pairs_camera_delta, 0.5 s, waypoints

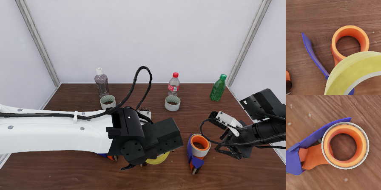R 268 168 505, -38 47 80, 64 -48 59, 53. L -6 159 495, 4 22 97, 99 10 -6, 19. Camera 575, 0 -77 -63

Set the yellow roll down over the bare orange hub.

R: position x=+0 y=+0 z=+0 grip=+1 | L: position x=-2 y=-37 z=+28 rotation rx=-0.2 ry=+0.2 rz=-0.5 grip=-16
